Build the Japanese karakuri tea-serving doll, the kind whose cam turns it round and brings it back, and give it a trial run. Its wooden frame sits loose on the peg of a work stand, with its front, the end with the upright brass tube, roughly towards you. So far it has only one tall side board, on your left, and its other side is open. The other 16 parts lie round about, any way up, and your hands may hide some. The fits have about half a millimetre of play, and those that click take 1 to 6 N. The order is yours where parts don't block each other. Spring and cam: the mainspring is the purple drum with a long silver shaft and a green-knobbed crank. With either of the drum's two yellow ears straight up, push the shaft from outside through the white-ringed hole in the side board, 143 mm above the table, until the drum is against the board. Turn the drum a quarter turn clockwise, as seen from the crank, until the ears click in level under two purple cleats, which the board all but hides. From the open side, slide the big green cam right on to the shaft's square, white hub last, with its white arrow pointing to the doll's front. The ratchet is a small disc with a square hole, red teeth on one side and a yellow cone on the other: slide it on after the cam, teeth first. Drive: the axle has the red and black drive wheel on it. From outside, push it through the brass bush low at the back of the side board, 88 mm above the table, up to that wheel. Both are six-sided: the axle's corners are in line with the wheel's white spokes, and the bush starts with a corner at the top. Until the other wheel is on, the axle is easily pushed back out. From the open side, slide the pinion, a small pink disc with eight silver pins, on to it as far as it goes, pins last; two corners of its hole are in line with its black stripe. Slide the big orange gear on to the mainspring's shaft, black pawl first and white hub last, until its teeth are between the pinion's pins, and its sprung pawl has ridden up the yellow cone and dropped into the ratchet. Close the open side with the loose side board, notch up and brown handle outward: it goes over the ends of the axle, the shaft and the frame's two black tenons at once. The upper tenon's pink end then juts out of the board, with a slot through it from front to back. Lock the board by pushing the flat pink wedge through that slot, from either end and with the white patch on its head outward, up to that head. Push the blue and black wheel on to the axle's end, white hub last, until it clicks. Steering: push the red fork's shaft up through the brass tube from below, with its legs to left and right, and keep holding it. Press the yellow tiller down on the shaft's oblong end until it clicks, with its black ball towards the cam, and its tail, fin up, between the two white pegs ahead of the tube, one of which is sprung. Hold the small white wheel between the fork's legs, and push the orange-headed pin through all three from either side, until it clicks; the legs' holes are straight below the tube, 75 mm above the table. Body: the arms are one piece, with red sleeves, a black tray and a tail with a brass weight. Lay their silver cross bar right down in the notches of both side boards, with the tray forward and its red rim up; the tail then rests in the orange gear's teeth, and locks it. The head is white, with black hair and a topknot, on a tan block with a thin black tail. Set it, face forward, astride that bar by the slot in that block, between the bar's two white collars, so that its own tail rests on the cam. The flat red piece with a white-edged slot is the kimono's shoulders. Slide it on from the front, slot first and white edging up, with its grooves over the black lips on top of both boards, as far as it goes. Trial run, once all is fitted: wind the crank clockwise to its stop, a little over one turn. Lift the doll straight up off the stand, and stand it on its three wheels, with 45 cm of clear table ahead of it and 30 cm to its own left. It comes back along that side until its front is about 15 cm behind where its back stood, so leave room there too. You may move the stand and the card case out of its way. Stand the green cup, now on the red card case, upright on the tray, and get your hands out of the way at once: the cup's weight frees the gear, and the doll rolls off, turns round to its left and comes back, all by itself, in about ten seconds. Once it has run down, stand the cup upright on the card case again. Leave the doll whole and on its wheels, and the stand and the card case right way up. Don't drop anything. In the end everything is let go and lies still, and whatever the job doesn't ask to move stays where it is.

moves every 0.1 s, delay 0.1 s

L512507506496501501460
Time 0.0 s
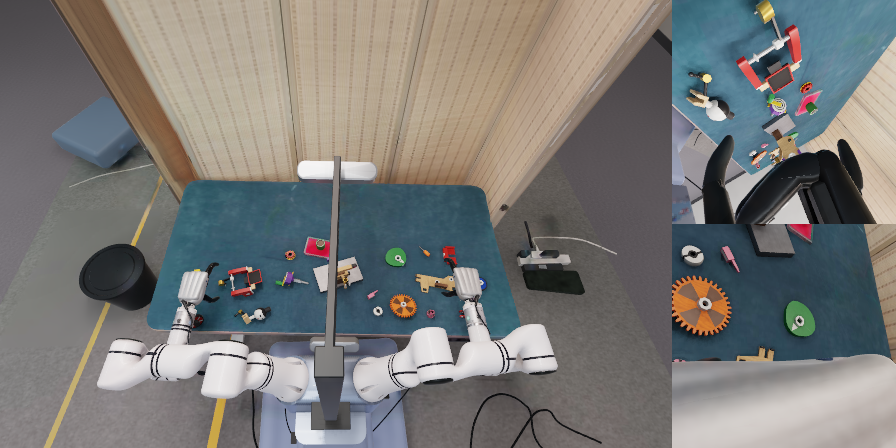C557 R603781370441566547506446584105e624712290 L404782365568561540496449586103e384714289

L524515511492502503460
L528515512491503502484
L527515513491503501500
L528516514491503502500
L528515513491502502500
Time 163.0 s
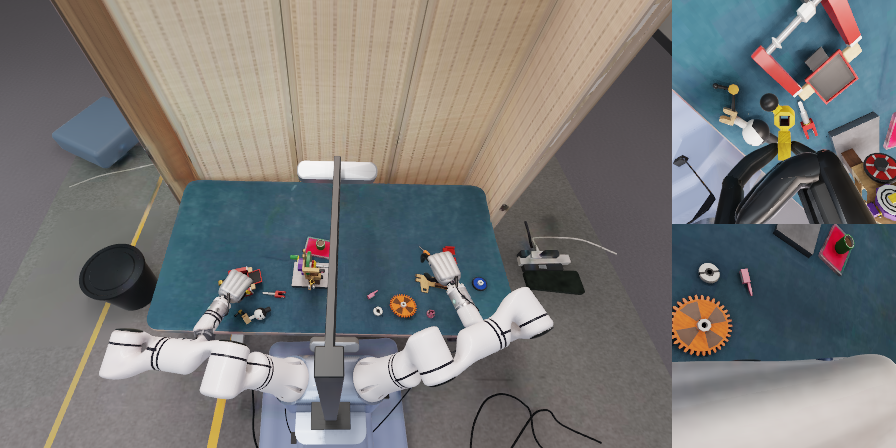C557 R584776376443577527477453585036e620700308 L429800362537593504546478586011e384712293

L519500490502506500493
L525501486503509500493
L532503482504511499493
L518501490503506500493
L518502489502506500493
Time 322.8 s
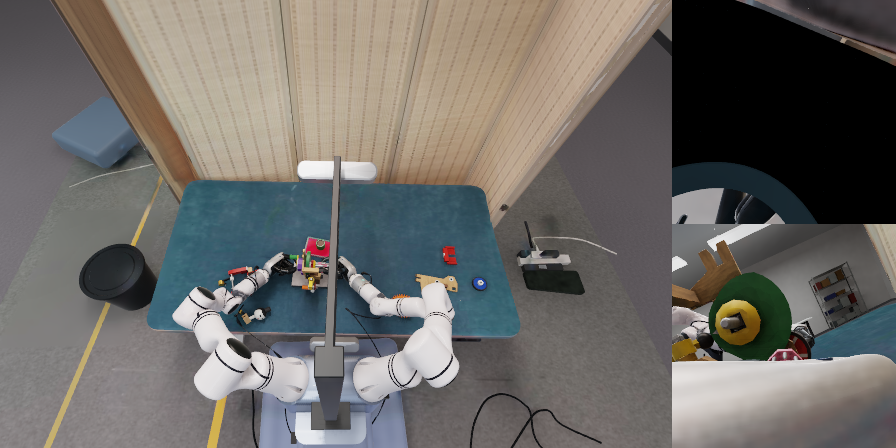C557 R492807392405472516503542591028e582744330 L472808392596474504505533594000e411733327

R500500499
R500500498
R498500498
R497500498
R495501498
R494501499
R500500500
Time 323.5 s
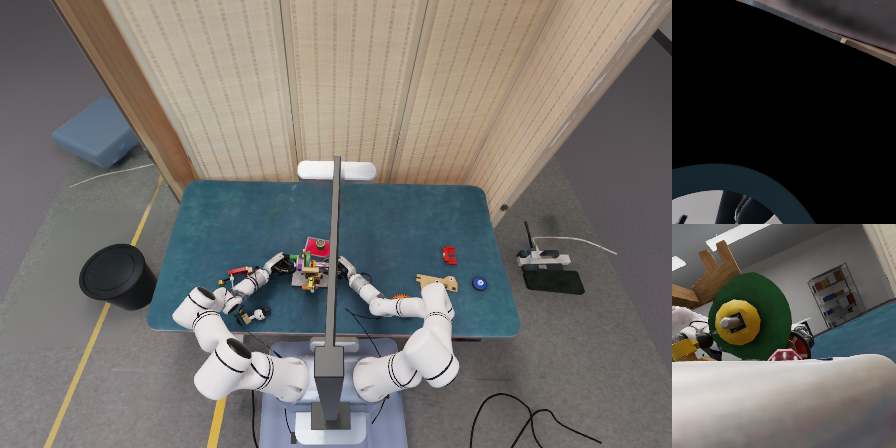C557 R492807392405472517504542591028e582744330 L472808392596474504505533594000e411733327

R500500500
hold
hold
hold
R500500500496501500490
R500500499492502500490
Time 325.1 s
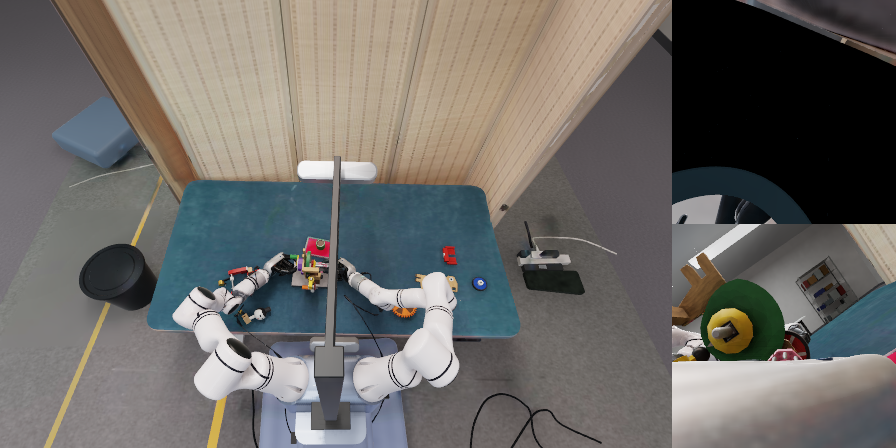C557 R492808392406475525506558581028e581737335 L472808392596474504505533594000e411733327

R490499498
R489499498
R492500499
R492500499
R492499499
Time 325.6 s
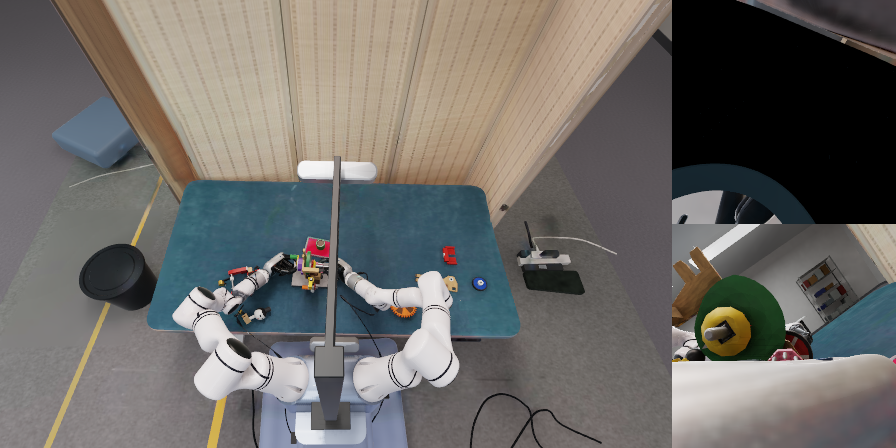C557 R489807392406475524505558581028e579737336 L472808392596474504505533594000e411733327

R492499499
R494500499
R496500499
R498499499
R498499499
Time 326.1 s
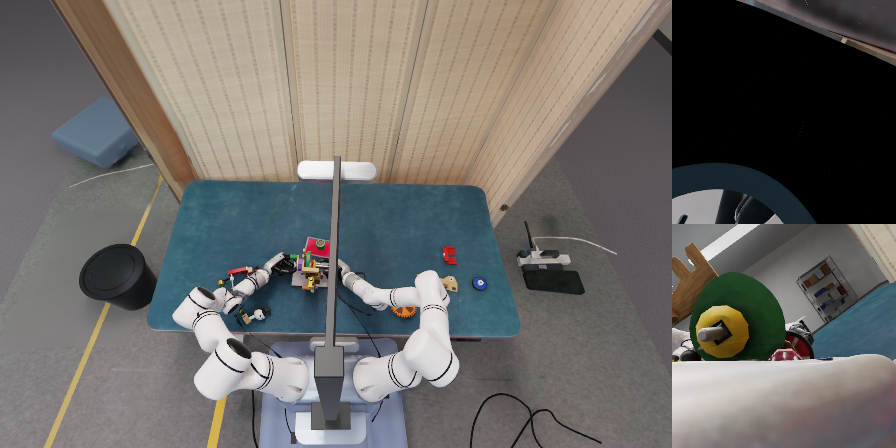C557 R487807392406475524505558581028e577738337 L472808392596474504505533594000e411733327

R498499499
R499499499
R499499499
R499499499
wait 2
R500500499499500500515
R501500499499500500515
R501500499500500500512
R502501499500501500505
R502502500500501500510
R502502500500500499509
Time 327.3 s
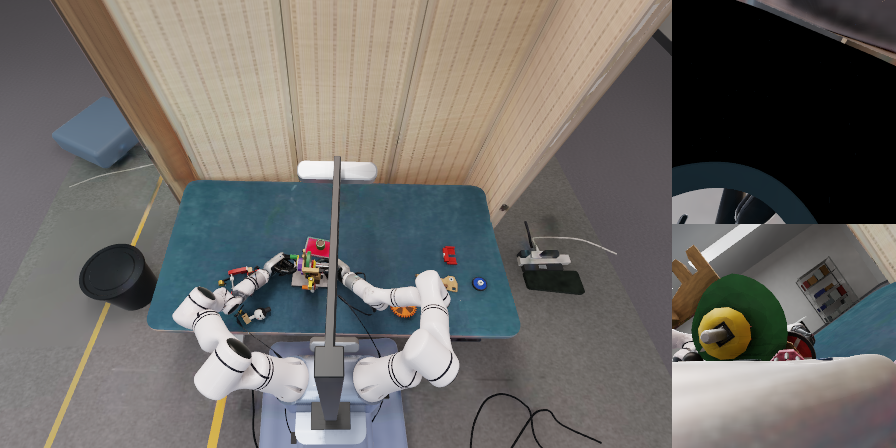C557 R487807391406474524505559581036e578737337 L472808392596474504505533594000e411733327

R503502501500501499506
R504502502
R503502501
R502502501
R508502500
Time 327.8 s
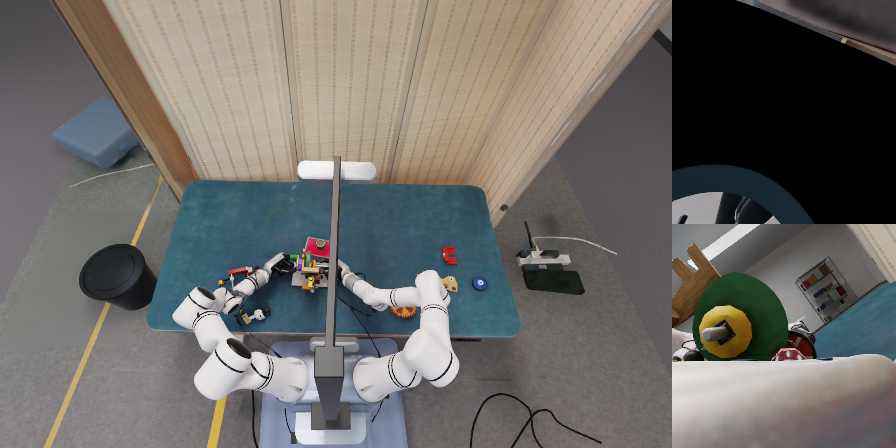C557 R487807391406475525505559581038e578737337 L472808392596474504505533594000e411733327

R514502499
R520502498
R523503496500500498500
R529505495500500494494
R533505494500500492494
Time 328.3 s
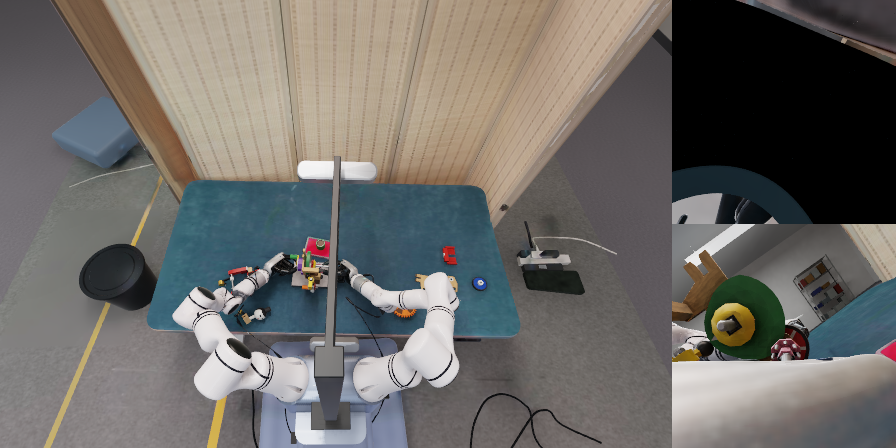C557 R498809390405479525508558581038e584735335 L472808392596474504505533594000e411733327

R522502497500501495500
R521503496500501492500
R528505492500500488500
R526503496500501490500
R525503494500500490500
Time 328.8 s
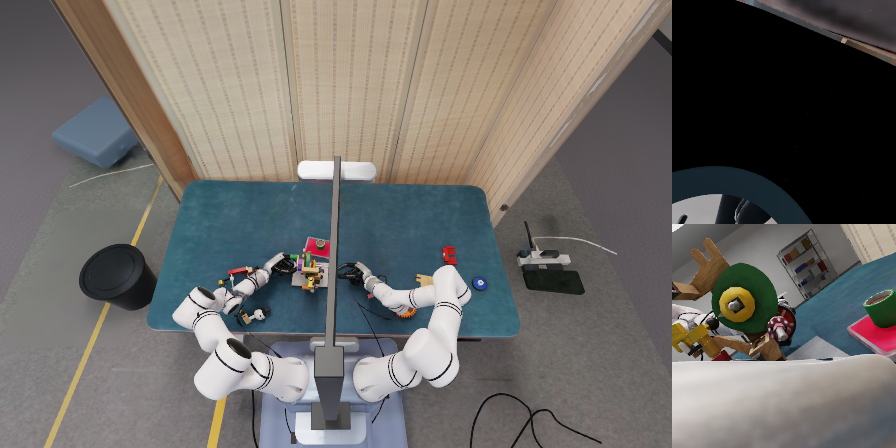C557 R511811387404495526519556581038e589727337 L472808392596474504505533594000e411733327

R529503491501499487500
R528503494501501489500
R526501492501499490500
R530501489501497488500
R532501491501498488500
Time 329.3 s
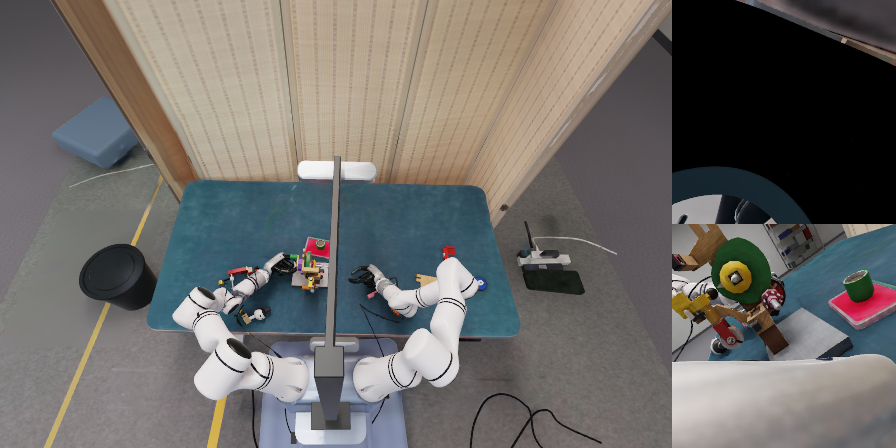C557 R524813383404513524527551582038e591719339 L472808392596474504505533594000e411733327

R530501489501497489500
R532500487501496489500
R534499487501495489500
R534500487501495489500
R534501487502495489500
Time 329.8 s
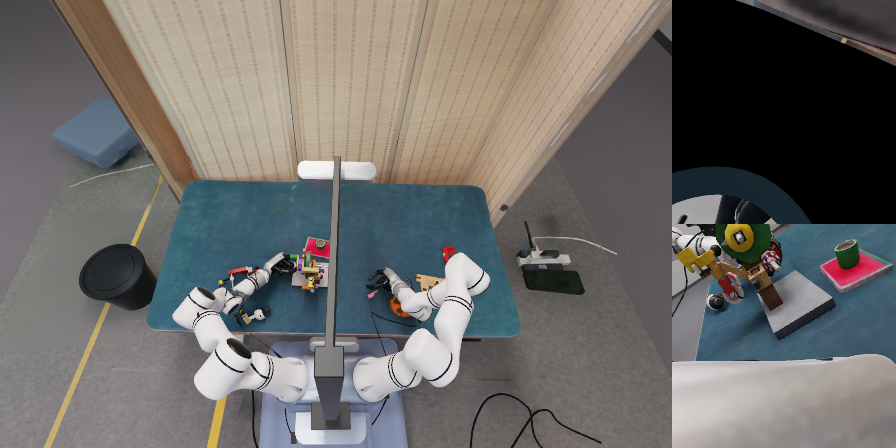C557 R542813376407534516530542585038e596710338 L472808392596474504505533594000e411733327

R532501486502495489500
R533501486502495489500
R533502486502495489500
R532502487502495490500
R531502487503494490500
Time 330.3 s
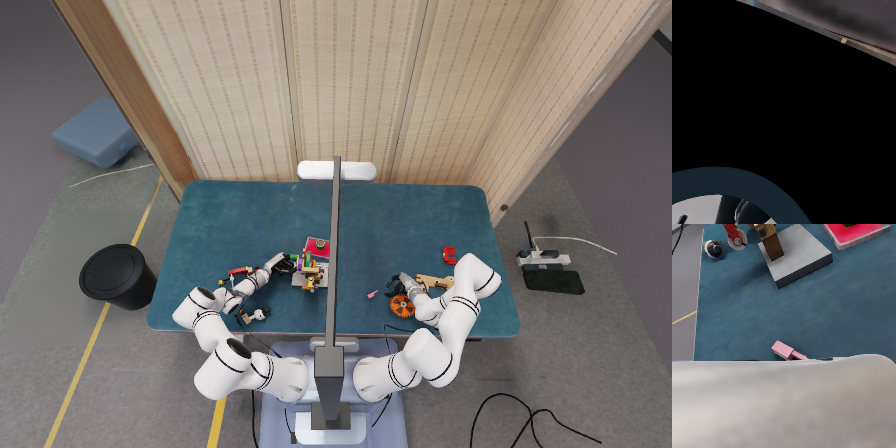C557 R559814369414551509529533590038e600706335 L472808392596474504505533594000e411733327

R532502487503494489500
R529502487502496490500
R517501493501498494500
R514501494501498495500
R515500494502497495500
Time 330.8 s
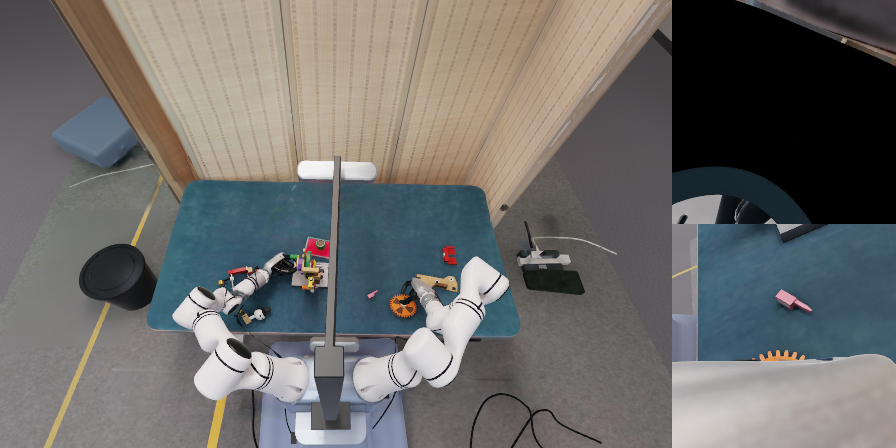C557 R570815364422562504526526593038e603705332 L472808392596474504505533594000e411733327

R516501493501497495500
R512500495501498496500
R510500497501499496500
R509500497501499497500
R507500497501499498500e506500495
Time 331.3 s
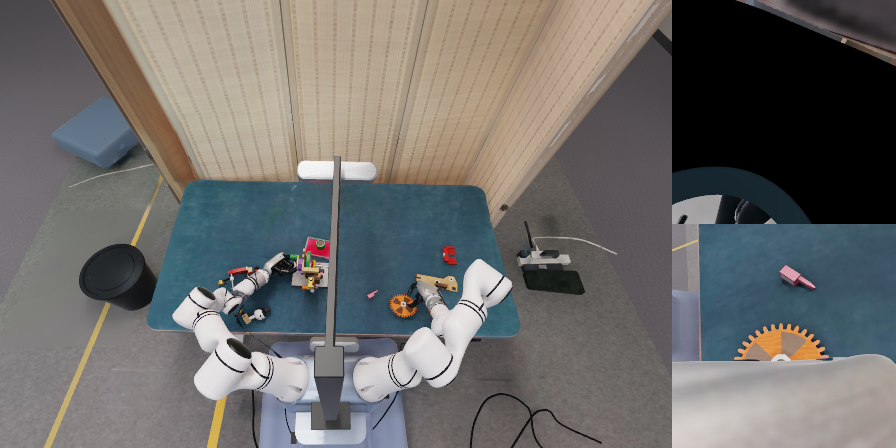C557 R577816361427568502524523594038e605705331 L472808392596474504505533594000e411733327

R508500498501499497500
R507499500
R506499500501499498500
R505500499
R503499501
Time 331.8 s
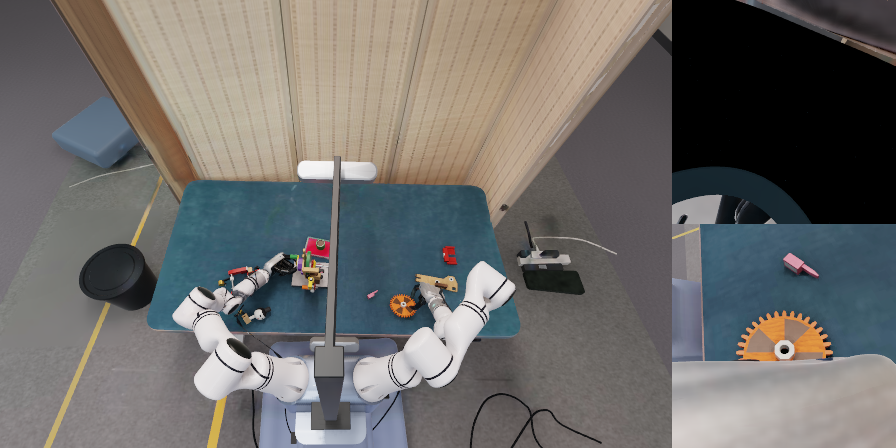C557 R579816360429571501523521595038e606706330 L472808392596474504505533594000e411733327

hold
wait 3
R495506501
R490511501
R488510500
R491507502
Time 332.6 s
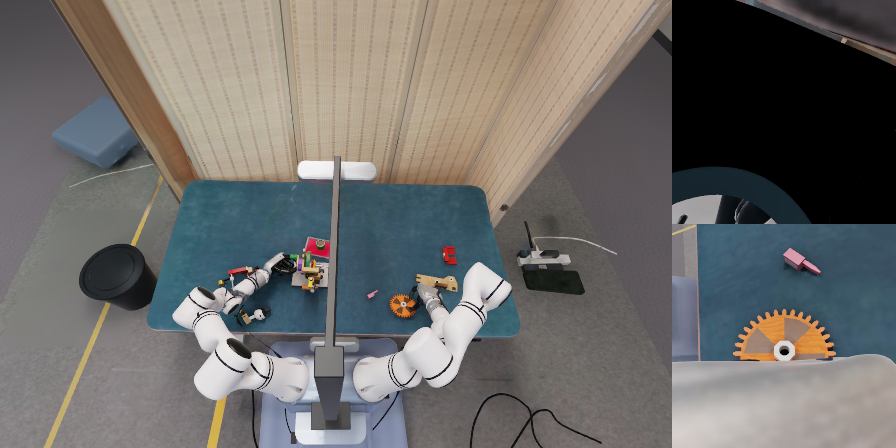C557 R577819360430571501523521595038e605709330 L472808392596474504505533594000e411733327

R493507502
R493506502
R495504501
R495503501
R495504501
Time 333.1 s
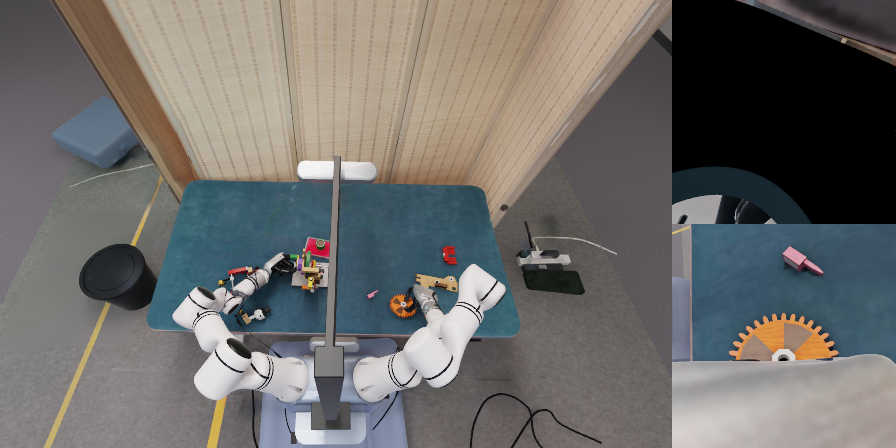C557 R574822360430571501523521595038e604713331 L472808392596474504505533594000e411733327

R496503502
R497501502
R498500501500500500488
R498500500500499500488
R498500500
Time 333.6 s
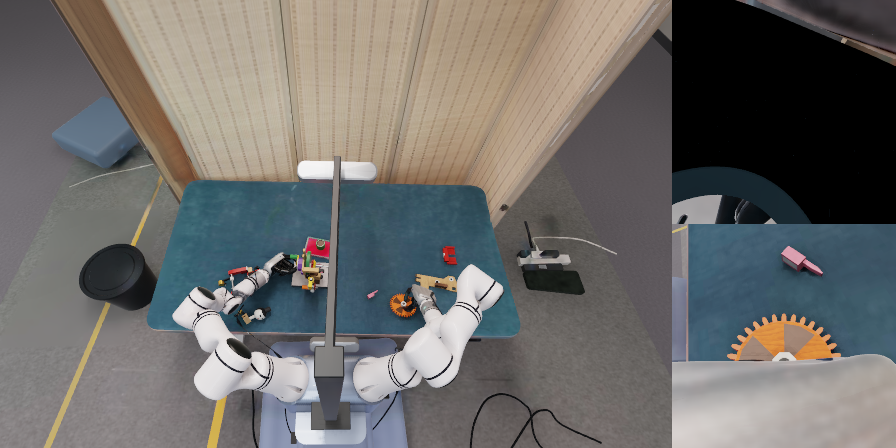C557 R573823360430571501523521595025e603714332 L472808392596474504505533594000e411733327

hold
hold
hold
R499502500500500500477
R498503500500500500477
R498502499500500500484
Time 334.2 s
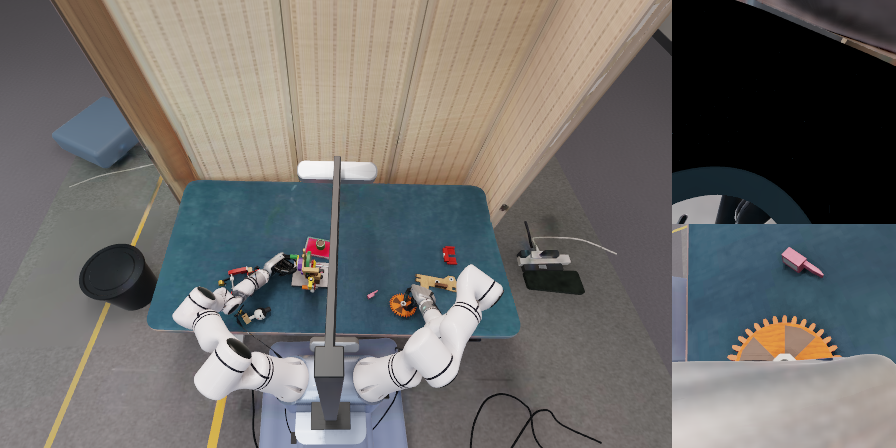C557 R573823361430571502523520595020e603715332 L472808392596474504505533594000e411733327

R499502498499500500484
R499502498499500501484
R499502498
R500502497
R500502497
